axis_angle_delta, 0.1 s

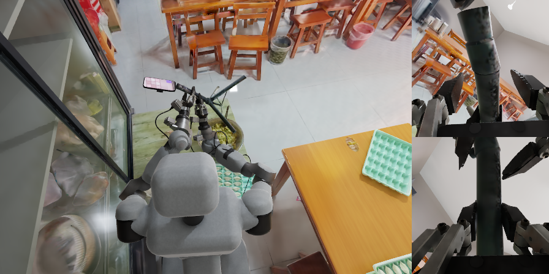R 651 -28 500, 66 12 74, -59 -53 61, 30. L 657 12 535, 97 -22 8, -21 -65 73, 62. Camera -154 -50 1380, 52 -1 -85, -5 -100 -3

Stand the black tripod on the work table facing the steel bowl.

right rotation: 0.34 -0.60 0.72 0.1; gripper: 0.0
left position: 0.4 0.0 -0.1; rotation: 0.86 0.41 0.29 0.1; gripper: 2.2
